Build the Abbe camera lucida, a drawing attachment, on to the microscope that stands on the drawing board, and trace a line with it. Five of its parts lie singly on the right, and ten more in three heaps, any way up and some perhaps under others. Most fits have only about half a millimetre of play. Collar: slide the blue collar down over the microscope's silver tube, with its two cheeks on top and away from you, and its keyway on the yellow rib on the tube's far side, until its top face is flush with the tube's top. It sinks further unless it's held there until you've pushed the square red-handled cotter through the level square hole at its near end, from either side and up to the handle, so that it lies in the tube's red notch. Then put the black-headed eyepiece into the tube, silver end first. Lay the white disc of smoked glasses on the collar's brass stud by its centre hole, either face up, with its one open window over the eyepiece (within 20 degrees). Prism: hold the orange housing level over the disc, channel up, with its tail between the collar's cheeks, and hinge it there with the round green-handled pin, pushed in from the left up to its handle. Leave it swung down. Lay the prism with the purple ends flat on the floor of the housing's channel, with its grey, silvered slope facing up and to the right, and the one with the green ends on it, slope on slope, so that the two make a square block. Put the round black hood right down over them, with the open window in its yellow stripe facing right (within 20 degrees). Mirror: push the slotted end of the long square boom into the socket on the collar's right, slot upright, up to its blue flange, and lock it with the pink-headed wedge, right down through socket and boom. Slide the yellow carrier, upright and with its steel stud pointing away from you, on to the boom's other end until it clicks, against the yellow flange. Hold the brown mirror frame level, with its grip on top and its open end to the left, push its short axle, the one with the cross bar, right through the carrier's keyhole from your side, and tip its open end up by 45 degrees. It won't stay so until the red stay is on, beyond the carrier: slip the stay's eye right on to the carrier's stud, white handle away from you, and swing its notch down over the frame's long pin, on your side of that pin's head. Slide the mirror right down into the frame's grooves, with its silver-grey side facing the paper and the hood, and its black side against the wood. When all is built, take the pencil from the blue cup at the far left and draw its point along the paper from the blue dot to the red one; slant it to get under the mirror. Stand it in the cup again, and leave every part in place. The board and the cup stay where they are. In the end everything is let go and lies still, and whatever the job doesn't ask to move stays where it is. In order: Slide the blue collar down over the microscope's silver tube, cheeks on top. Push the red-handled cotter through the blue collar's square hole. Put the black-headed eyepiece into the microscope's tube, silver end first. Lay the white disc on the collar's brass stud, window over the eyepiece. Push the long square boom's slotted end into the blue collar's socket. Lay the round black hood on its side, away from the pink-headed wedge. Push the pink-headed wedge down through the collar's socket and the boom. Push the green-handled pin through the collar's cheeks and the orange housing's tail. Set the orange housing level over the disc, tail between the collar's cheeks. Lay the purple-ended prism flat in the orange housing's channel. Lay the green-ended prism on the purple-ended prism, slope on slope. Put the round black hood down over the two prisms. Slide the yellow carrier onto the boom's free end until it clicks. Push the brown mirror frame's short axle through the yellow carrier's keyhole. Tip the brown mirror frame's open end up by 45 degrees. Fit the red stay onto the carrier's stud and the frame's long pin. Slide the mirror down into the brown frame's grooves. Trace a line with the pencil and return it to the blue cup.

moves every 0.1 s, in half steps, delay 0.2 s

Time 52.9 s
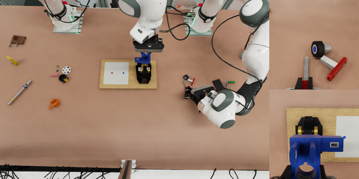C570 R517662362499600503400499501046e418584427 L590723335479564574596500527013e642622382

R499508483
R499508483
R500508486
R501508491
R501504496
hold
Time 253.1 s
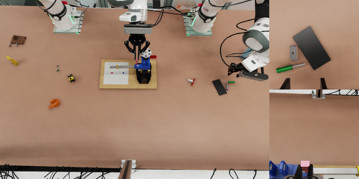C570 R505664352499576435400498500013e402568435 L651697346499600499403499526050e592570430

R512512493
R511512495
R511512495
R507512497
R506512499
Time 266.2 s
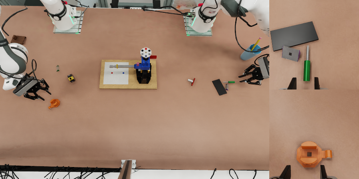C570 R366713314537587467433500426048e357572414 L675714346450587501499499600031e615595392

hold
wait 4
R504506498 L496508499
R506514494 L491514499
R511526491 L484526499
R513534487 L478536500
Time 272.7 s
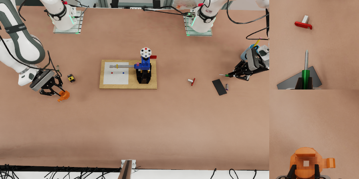C570 R396699317542585468442498419031e368565422 L646696346453588501517508598012e603573416

R574442558506486502490 L401436523521452509490e498450602
R572444557505486503490 L402438522522450510490
R571444556505486503490 L403440524522450510490
R571446556507486504490 L404444523523452508490
R569446555506486506490 L405444521523452508490
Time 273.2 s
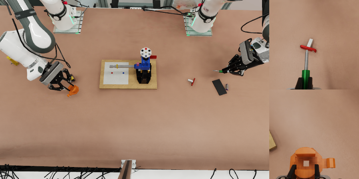C570 R413689322545585472449499414031e372562430 L629684347453588499515510598012e599566433

R567448554504488505490 L405444521523452508490
R567448554504488505490 L406444519524452507490
R566450556504488505490 L407442518523452505490e437518574
R565452555506488506490 L406442515522450503490e433524576
R566452553506488506490 L404444516521450504490
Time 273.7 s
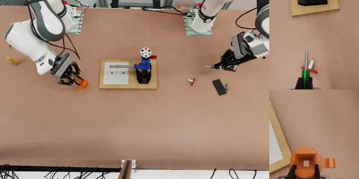C570 R429680327548585476457499410031e374559436 L613674349451587499514509599012e594564445

R567452551504486505490 L401446516521450504490
R567450547504486505490 L402448517521450504490
R570452543503488507490 L402450517519450503490
R569452541503488507490 L399450515518450505490
R569454541503488507490 L397452514518452505490e458528571
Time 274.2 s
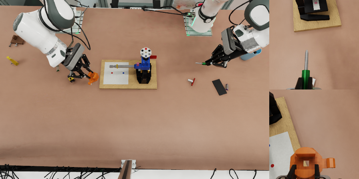C570 R445672334550585481465499407031e376558441 L597666350452588499512508599012e586566456

R570456543504488505490 L399456515520452506490e467524565
R568456542503488507490 L401458512519452508490
R566458541503488507490 L404460508519450510490
R569460541503488507490 L416466504518450509490
R569462541503488507490 L426470504519452508490
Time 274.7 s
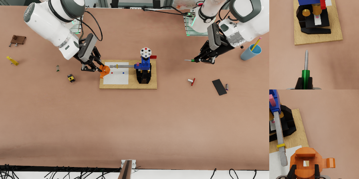C570 R461664340551584485472499404031e378557444 L580662352454589498510508599012e581570465

R569464541503490507490 L431474503519452508490
R570468539503490507490 L448478502519454508490
R571472537502490508490 L461482501519454508490
R573476534502488508490 L474486500519454508490
R577480532503488507490 L478486500521454509490
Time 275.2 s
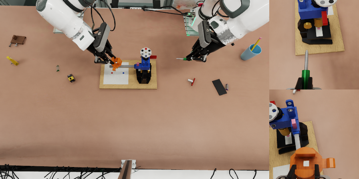C570 R477656347553584489480499402031e380557445 L570659353453588497509508599012e579571469

R578484530503488507490 L479486498521454509490
R579488528503490507490 L479486498521454509490
R582492525503490507490 L483488501520456506490
R583494526501488506490 L488490504518460505490
R581496522501488506490 L494492506518464502490
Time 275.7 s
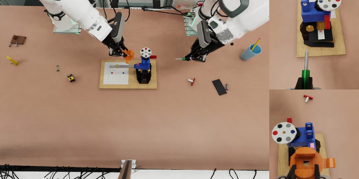C570 R493651355553585493488499401031e383558443 L569658352452587496505508600012e579572470

R578502520501490506490 L498496506518468502490
R568506516503492507490 L502496504515472503490e507496504
R559510512503494507490 L503498502512476503490
R537508505501496506490 L503498502509482504490
R526514500501498506490 L503502502509486504490
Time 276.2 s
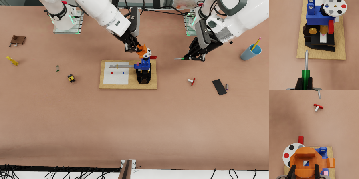C570 R509650360553585497496499400031e388561437 L567657352452588495496504600012e577574471

R517516499500498507490 L502506504508490503490
R513516499500500507490 L501506503506494502490
R508518498500500507490 L499504502
R503518495
R500518493
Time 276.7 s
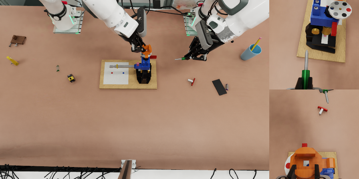C570 R514653362553585499499500400031e391564433 L568657353452587494488500599012e577573471

R498518492
R498518492
R498512492497502505490
R498512492495502504490
R497512491495502504490
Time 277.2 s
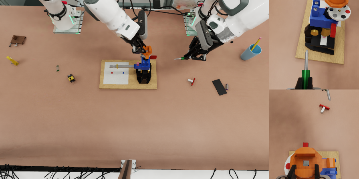C570 R515656362553585501500501400031e391565432 L567657353450587495488499599012e578573471

R496510492495502504490
R494508494497502505490
R494506494497502505490
R494504494495502504490
R494502494495502504490
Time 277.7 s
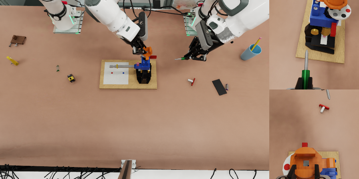C570 R515657362553585501499501400031e392565431 L568657353451587495488499599012e578572471

R494502494495502504490
R495504497
R496502499
R497502501
R496502499
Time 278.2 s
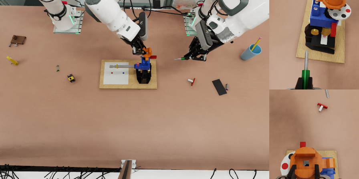C570 R515657361552586499499499400031e392565431 L567657353451587495488499599012e578572471

R496502499
R494502498
R496500499
R496500499
hold
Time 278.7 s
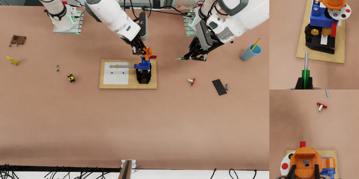C570 R515658361551586498498499400031e392565431 L567657353451587495488499599012e578572471

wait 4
R497502501
R498504499
R498506499501500503490
R498508499
R498510499
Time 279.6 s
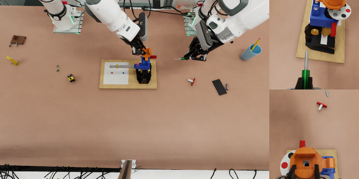C570 R515658361551586498498499400031e392565431 L567657353451587495488499599012e578572471

R500512500
R501514498
R502514497
R502514497
R503514495
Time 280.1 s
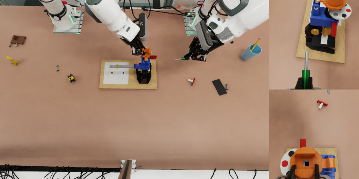C570 R514659362550586499499499400031e392565431 L568657352451587495488499599012e578572471

R503514495
R503512495
R502510497
R502510497
R502510497
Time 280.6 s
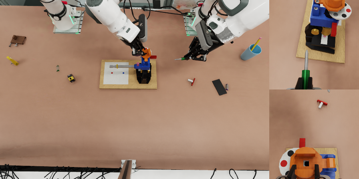C570 R514660361551586498498499400031e392566430 L567657352451587495488499599012e578572471

R502510497
R501510498
R501510498
R503510499
R501510498
R501510498
R501510498
R500510500
R500510500
R500504500
R500498500
R500488500
R500480500
R501472498
R502466497
R503470499
R506474502
